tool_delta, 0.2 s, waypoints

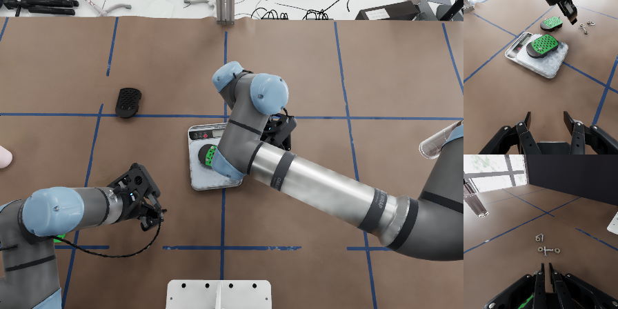R 159 743 232, 53 70 -47, -66 0 -75, 13. L -193 730 127, 30 93 22, 58 0 -81, 71. Camera 786, 1 94 33, 100 -1 0

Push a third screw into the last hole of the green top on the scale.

R517501537500501500501 L500500500500500500499
